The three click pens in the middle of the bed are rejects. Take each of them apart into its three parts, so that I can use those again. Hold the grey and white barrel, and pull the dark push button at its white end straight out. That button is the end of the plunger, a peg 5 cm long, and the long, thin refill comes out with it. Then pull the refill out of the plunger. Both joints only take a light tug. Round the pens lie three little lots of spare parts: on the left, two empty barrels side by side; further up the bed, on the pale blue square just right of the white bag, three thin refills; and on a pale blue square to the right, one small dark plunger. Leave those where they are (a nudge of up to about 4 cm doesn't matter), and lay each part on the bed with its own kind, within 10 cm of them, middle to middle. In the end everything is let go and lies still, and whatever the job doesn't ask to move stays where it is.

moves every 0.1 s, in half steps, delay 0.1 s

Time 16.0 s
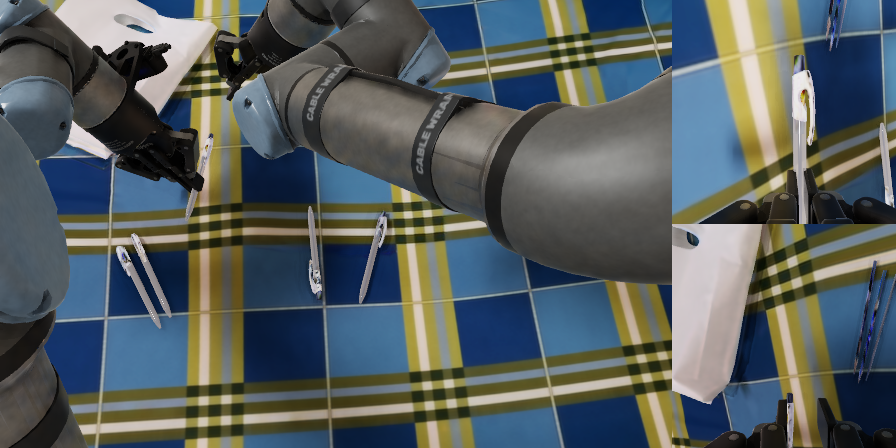C559 R466690406452587509587549491024 L455704383549587494586450489008

R462556495493502504500
R479528498
R489514500
R494506500
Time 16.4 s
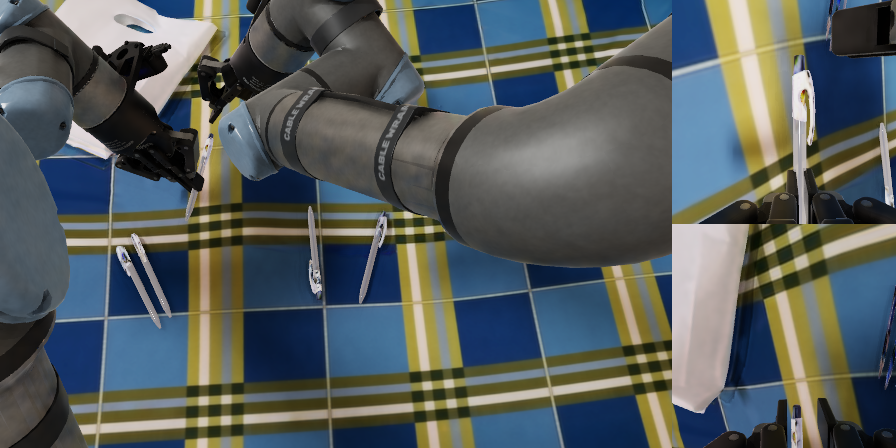C559 R462697406451587506586550489024 L455704383549587494586450489008

R497502500
hold
hold
hold
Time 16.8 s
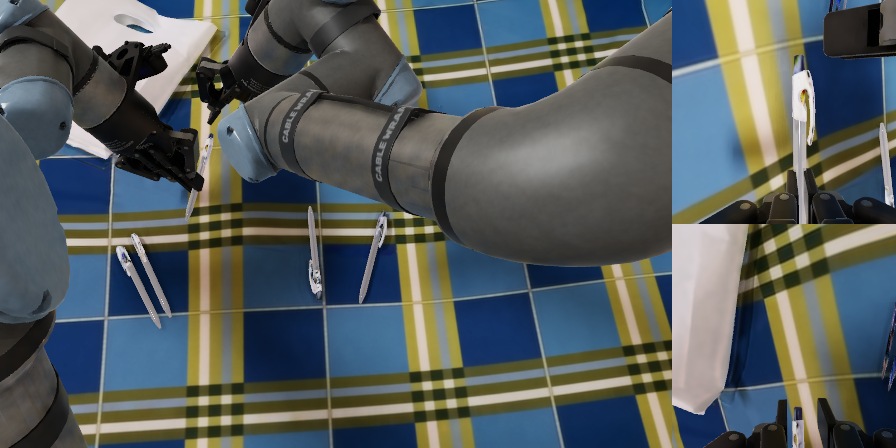C559 R461697405450587507586550489024 L455704383549587494586450489008

hold
R497504500
R493508498
R487518498
R482526498
R480532499
R479534501
R483528502
